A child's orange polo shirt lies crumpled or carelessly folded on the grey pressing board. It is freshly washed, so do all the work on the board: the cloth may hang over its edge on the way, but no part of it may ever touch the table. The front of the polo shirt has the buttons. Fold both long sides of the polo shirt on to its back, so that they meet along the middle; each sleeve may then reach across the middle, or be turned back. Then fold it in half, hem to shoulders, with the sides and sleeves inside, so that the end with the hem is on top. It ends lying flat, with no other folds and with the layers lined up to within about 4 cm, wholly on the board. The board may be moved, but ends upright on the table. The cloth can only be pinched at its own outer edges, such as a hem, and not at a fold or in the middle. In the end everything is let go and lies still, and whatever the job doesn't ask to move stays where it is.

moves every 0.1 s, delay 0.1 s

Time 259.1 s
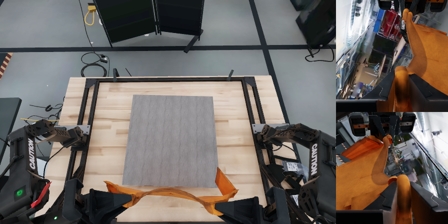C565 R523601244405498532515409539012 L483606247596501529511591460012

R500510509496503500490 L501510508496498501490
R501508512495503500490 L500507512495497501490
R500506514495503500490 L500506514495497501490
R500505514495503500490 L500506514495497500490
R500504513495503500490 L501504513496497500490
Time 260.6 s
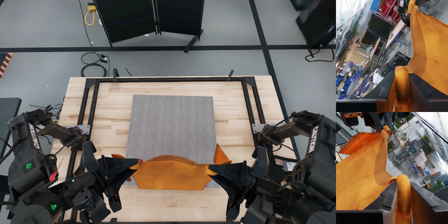C565 R523608263410507543520419555012 L483612265591508540516583447012

R500504515 L501504515499500500490
R501503515 L501504514
R501504514498500501490 L501504514498500500490
R500503510 L500502511
R500504511 L500504511
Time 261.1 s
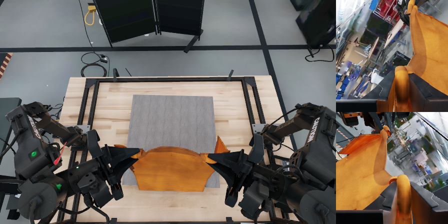C565 R523610270410507543520421557012 L484614272591509539515582445012

R501504512 L500505512
R501506514499500500490 L501507514499499500490
R500505511 L500505512
R500506511 L500507510498500500490
R501508511498500500490 L500508511
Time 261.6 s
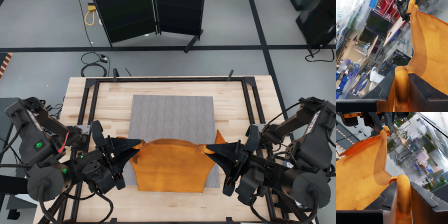C565 R524612276410508542521422559012 L484616278591510540516581443012

R501510511 L500510511
R501508509 L501508510499500500490
R500509509498500500490 L501509508
R500511509 L500511508498500500490
R500512509 L500513509
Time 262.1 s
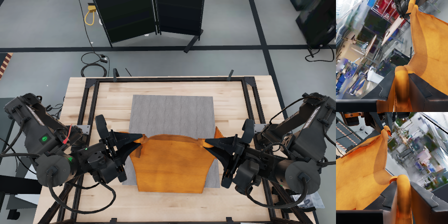C565 R524616280410509542520423560012 L484620283591511539515580442012

R501512508498500500490 L500513509498500500490
R500512508 L500512509
R500511509498500500490 L500512509498500500490
R500512509498500501490 L501512509
R501508506 L501508506
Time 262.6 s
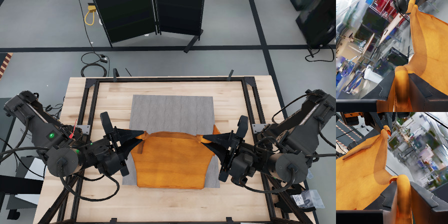C565 R524623285410511542520425563012 L484627287591513539515578439012

R501508506499500500490 L500508506499500501490
R500509508498500500490 L500510508
R500511511 L501512510498500500490
R500511511498500500490 L501512510
R501511510 L500511511498500500490
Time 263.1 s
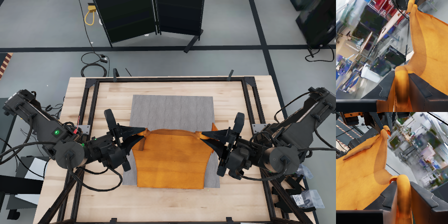C565 R524628289410512542520426565012 L484632291591514539515576437012

R501511510498500500490 L500512510
R501511510 L500512509498500500490
R500507506 L500508507
R500507507498500500490 L500507507
R501508509 L500509509499500500490
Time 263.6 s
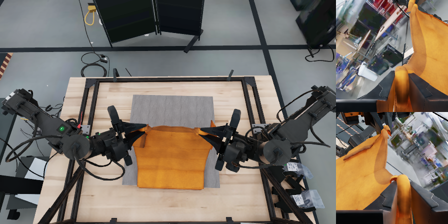C565 R524632294410513542520428566012 L484637296591515538515574435012

R501511511498500500490 L501511510
R501509508 L501510508499500500490
R500509509499500501490 L500509509498500500490
R500509510498500501490 L500510510
R500511511 L500511511
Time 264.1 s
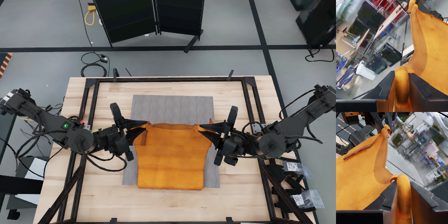C565 R525637298410514541520430568012 L484641300591516538515573433012

R501511510498500500490 L500511511499500501490
R501510511 L500511511498500501490
R500507508 L500508508
R500508508498500500490 L500509508499499500490
R500509509 L500509509499499500490
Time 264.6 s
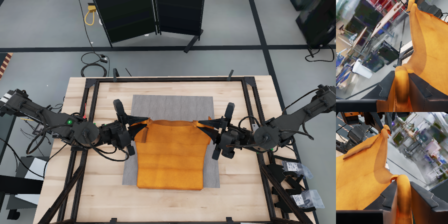C565 R525642303410515541521432570012 L484646305591518537514571431012

R500510511 L500512510498500500490
R500508509499500500490 L500509508
R499508510498500500490 L499509508
R498509510 L498509510499499500490
R498510511498500500490 L497510511498499500490
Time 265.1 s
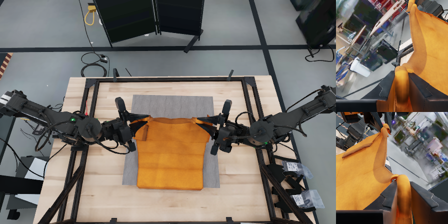C565 R525647308410516541520434572012 L484651310591519538515569429012

R498510511498500500490 L498510511
R498509511 L498510510498499500490
R499509511498499501490 L498511510
R499509511 L497510510499499500490
R499507507 L499506507
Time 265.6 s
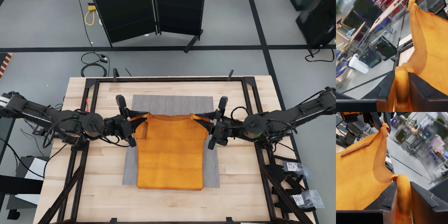C565 R524652314410518540520436574012 L483656315590520539516567427012

R498507506499499500490 L499507506499500500490
R497508510498500500490 L497509508498499500490
R497510511 L497510511
R497510511498499500490 L497510510498499500490
R497510511 L497509510
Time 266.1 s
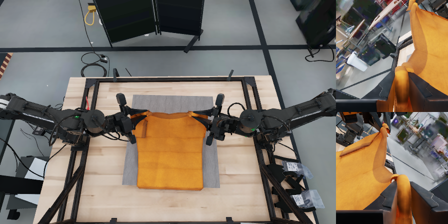C565 R523656319410518539520438576012 L481660319589521539517565426012

R498507508 L498507507
R498507508499500499490 L498508508499499500490
R498508509 L498509508498499500490
R498511511498499500490 L497511511
R498511511 L497510510498499500490
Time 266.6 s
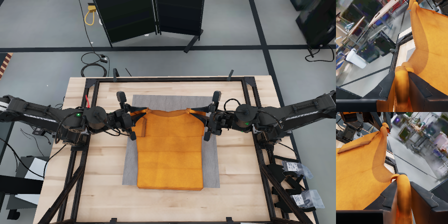C565 R522660324410520538519440578012 L480665324589522540518563425012

R497510511498500500490 L497511510
R498507507 L498508507499499501490
R498508508 L498508507498499500490
R497509509499499500490 L497509508
R497511511 L497512510498499500490
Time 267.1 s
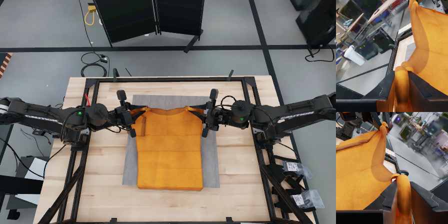C565 R521664328409521537519442579012 L479669328588524541519561423012

R497510511498499500490 L497511510498499501490
R497510511 L497510509498499500490
R497510511 L497510509498499500490
R497511510498500499490 L497510509498499500490
R498507506 L498507507
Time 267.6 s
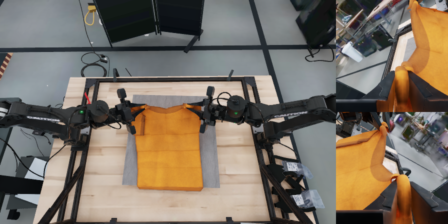C565 R519670334409522535518444581012 L477674332588525541520558421012

R498507507 L498507506498499500490
R498508509 L498509508
R498511511499500500490 L498511510498499500490
R498508508 L498510508498499501490
R499509508498500500490 L499510507497499501490
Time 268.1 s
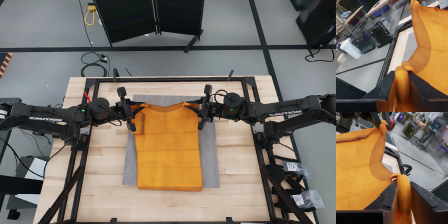C565 R519673338409523535518445582012 L476678336587526542522555420012

R499510510 L499511509
R499512510498500499490 L499513510498499500490
R499509508 L499510508
R500509508498501500490 L500511508497499501490
R500511508497501500490 L501511508497499501490
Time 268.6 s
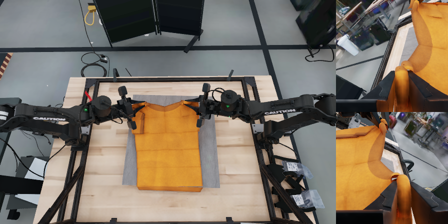C565 R518679342410525535518448583012 L476683340586529542523552418012

R499513509497501499490 L501513509
R499513509 L501513509498500501490
R500512509498501499490 L501513509497500501490
R500513509497501499490 L500513509497499501490
R500513509 L501513509497499500490
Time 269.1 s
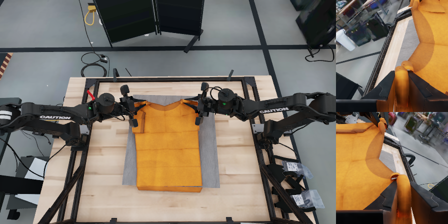C565 R518685347411528535518451585012 L476689344585532541523548415012

R500509506 L500509506
R500508506498501500490 L501509505498499500490
R500510507497501499490 L502511507498499501490
R500512509496501499490 L502513509497499501490
R499514508497501499490 L502512509497499501490
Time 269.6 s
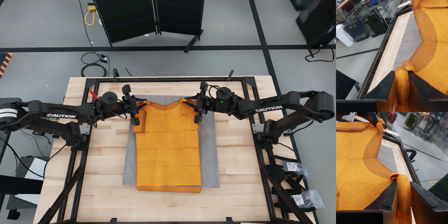C565 R518689351411529536520455587012 L476694348585534541524545414012

R499515508497501499490 L502513508497500501490
R500514505497500498490 L501509507
R502515505497500497490 L502509506498500500490
R503516506497501497490 L503510506497500501490
R503514503498501497490 L503506505
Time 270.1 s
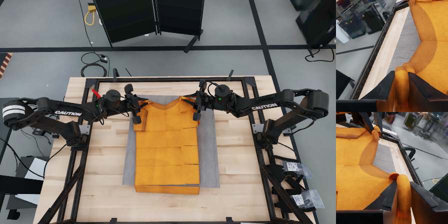C565 R518691355411528536523458588012 L477699351584536540524541412012

R504513500498500497490 L504504504
R506514499497500497490 L505506505498500500490
R506514499497500498490 L505505505
R504504502 L506503504499501500490
R505503502499501500490 L506503503499501501490
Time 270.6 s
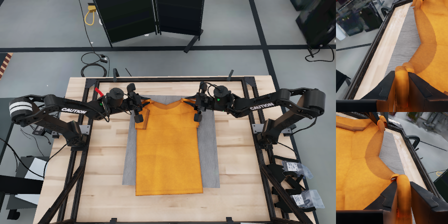C565 R520698355413534535521461589012 L479702353584538539524538411012

R506504501498502499490 L506502503499502500490
R506503500 L506503502
R505502500 L505502502499501500490
R505503501499501500490 L504502502
R504502501 L504502503
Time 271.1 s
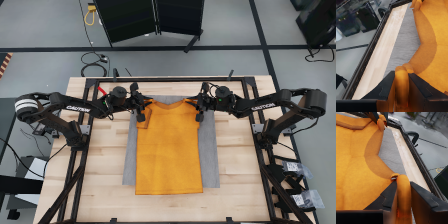C565 R522699356414535536523462590012 L482703354585539536522537410012

R503502501499502500490 L505502503499501500490
R504501501 L504502503
R504502500 L504502502
R504502501 L504502502499501501490
R503502501499501500490 L504502502
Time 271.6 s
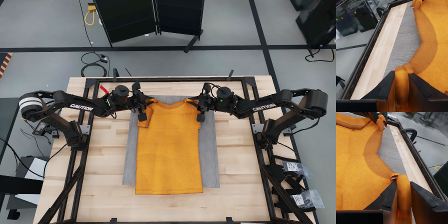C565 R524700356415535538524463590012 L484704355585539535521535409012

R504502501 L504502503
R504501501499501500490 L504502502499501500490
R504502500 L504501502
R502501500 L502501502
hold
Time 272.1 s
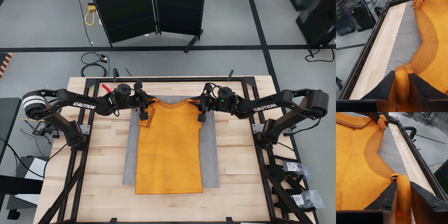C565 R526701356415536538525464590012 L486705356586540533519534408012

hold
hold
R500500503499501501490 L499501503
R501500506 L499501505499500500490
R500500509 L500500508498500499490
R500500510 L501501509497501499490
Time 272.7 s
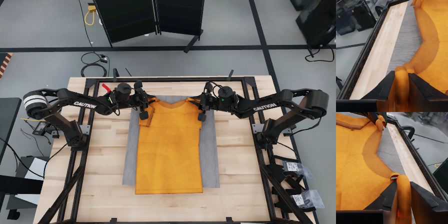C565 R526701358415536539527465590012 L486705357585540533520533408012

R500501511 L500502511497501500490
R500501511 L501501511
R500501511 L501501511498500500490
R500502511499500500490 L501501511
R500502510498500499490 L501503510498500501490
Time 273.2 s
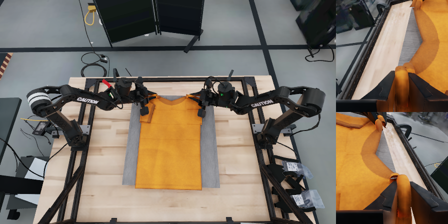C565 R527702363415536539527466590012 L486706362586541530519529406012

R499502510 L501503511
R499501507499500500523 L501502507499499501523
R500501502499500500523 L500501501499500500523
R500500500500500500519 L500500500499500500518
hold
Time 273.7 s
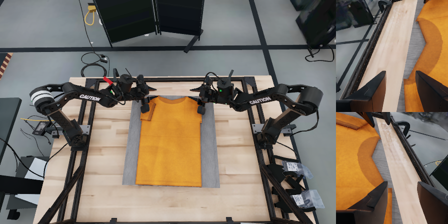C565 R527703367416537538527468591030 L487707366585543530519527406030

hold
hold
hold
hold
hold
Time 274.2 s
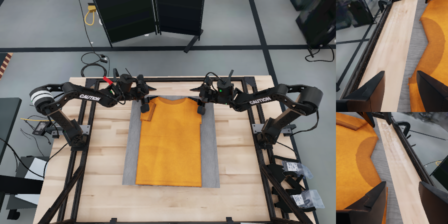C565 R527703367415537538527468591034 L486707366585543530519527406033

R508484496 L492484497
R516467493 L484466494
R520460492 L480459493
R520459491 L481459492
R512475495 L488475496
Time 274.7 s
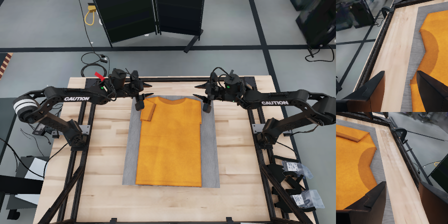C565 R531692365415537538527468591034 L482696364585543530520526406033

R504492498 L496493498
hold
hold
hold
L500503496495495503500
L501505492491489506500
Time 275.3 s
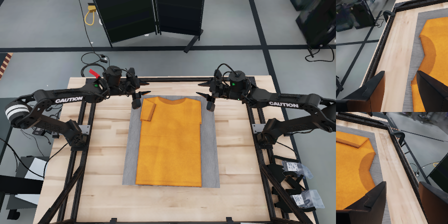C565 R534686364415537538527468591034 L479690363585543530520526405033

L501505491488486508500
L501505492488486508500
L501505491488486508500
L501506490488486508500
L501506490488486508500
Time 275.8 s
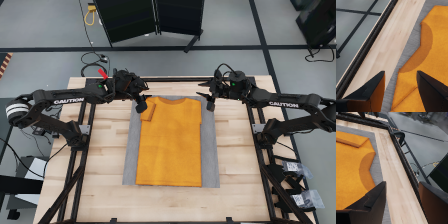C565 R534686364415537538527468591034 L479693358570561538539513409033

L501506490488487508500
L501506490488487508500
L500505491488486508500
L501506490488486508500
L501506490488486508500
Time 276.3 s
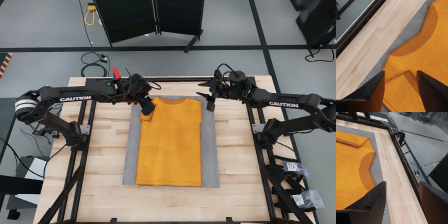C565 R534686364415537538527468591034 L480695353552576539557503418033

L501506490487486508500
L500506490487486508500
L501506490488486507500
L501506490488486508500
L501506490488486508500
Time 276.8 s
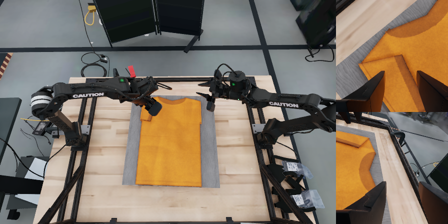C565 R534686364415537538527468591034 L480697348532589533575497434033

L501505490488487508500
L501507490488487508500
L501507490488486507500
L501504494493491504500
L500504495493493504500
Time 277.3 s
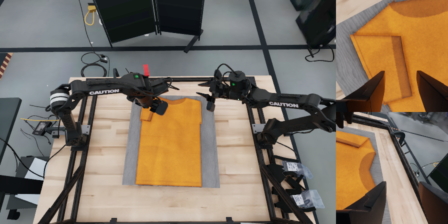C565 R534686364415537538527468591034 L481700343511598518590498456033

L501505495493493505500
L500506495493492505500
L500503497495495503500
L500503499496495502500
L500504499495494503500
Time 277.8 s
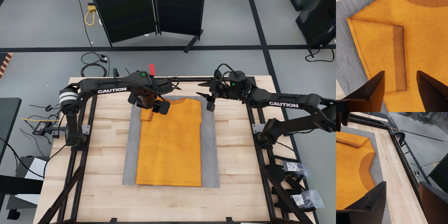C565 R534686364415537538527468591034 L481702341503599510594500466033

L500505499494494504500
L500505499494494504500
L500504500496495502500
hold
hold
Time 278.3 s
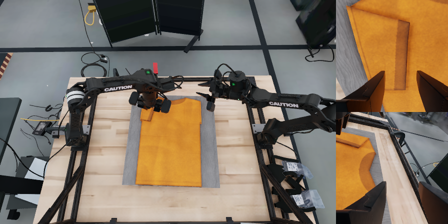C565 R534686364415537538527468591034 L481704341497600501597503475033

hold
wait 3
L501502500500501501500
L502504500
L503504499500502500500
L503503499
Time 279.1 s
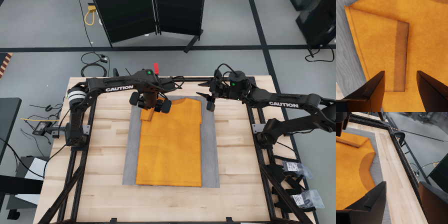C565 R534686364415537538527468591034 L481705341497600501597503475033

L502505500
L501505500
L500505500
L500504500
L500503500
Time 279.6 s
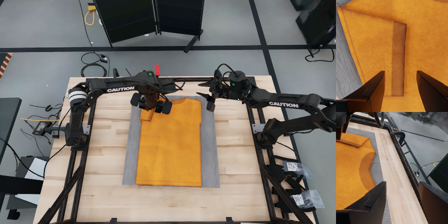C565 R534686363415537538527468591034 L482708341497600501596503474033

L500504500
L500505500
L500503500
L500503500
L500504500
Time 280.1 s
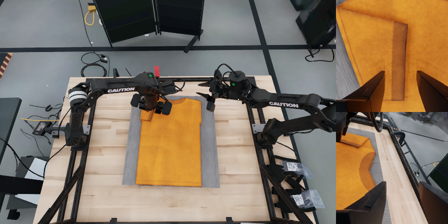C565 R534686363415537538527468591034 L482709341497600501596503474033

L500505500
L500504500
L500504500
L501504500
L501505500
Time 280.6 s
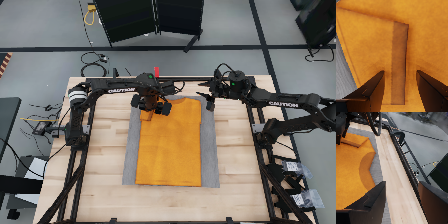C565 R534686363415537538527468591034 L482711341497600501596503474033

L500503499
L500500500
L500500500
hold
hold
